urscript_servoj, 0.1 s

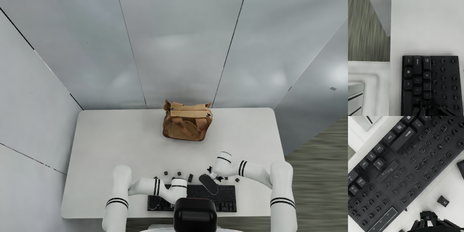R joints 61 96 -152 -74 -113 -67 110, 316 -135 20, 4 -3 -100, 69 73 0, 14. L joints -60 -110 150 93 126 92 -3, 197 98 38, 0 15 -99, 100 1 0, 15. Camera 67 53 1246, 43 2 -90, 2 -100 -1
servoj([1.0713, 1.6712, -2.6563, -1.2907, -1.9773, -1.1670, 1.9189]) # right
rq_move(197) # right
servoj([-1.0414, -1.9263, 2.6202, 1.6271, 2.1990, 1.6028, -0.0493]) # left
rq_move(193) # left

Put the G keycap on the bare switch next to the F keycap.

servoj([1.0711, 1.6709, -2.6568, -1.2914, -1.9777, -1.1663, 1.9197]) # right
rq_move(245) # right
rq_move(212) # left
